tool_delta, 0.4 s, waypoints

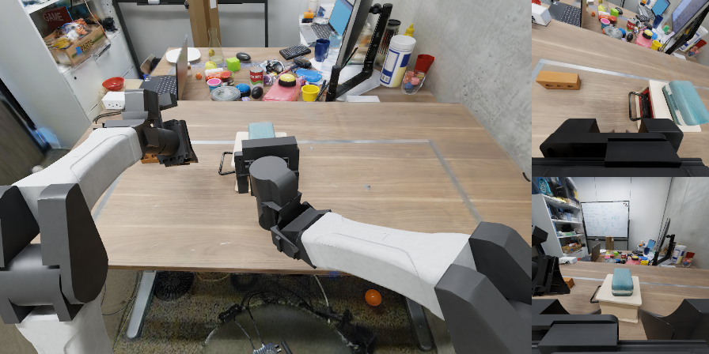R -6 443 440, -10 13 99, 99 -1 11, 74. L -199 490 520, 21 67 71, 96 -28 -2, 22. Camera 621, -1 73 69, 100 1 0

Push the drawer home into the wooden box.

done
